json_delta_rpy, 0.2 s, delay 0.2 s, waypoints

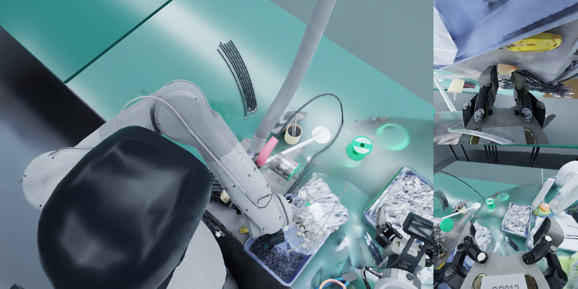R 453 -346 261, 93 24 -29, 25 -97 -1, 126. L 315 -23 18, 23 33 -92, -89 44 -7, 26. Camera 17 -169 1094, 31 28 -91, 67 -74 0

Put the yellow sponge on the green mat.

{"left": {"position": {"x": -12.8, "y": -12.3, "z": 0.5}, "rotation": {"roll": -5.4, "pitch": 3.2, "yaw": 19.0}, "grip": 0.17}}
